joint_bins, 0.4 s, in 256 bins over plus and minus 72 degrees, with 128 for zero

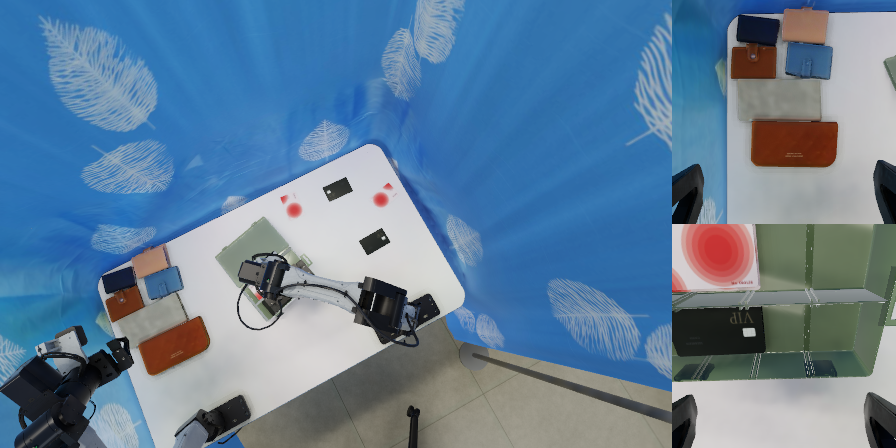R joints 47 108 84 -68 -1 34, 230 -54 95, -3 0 -100, 23 -97 -1, 96. L joints 13 76 99 -85 6 11, 268 356 321, 48 0 -88, 1 -100 0, 98. Camera 106 -144 1192, 20 -9 -97, -46 -89 -1

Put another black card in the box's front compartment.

94 90 89 145 132 101 254 128 128 128 128 128 128 255
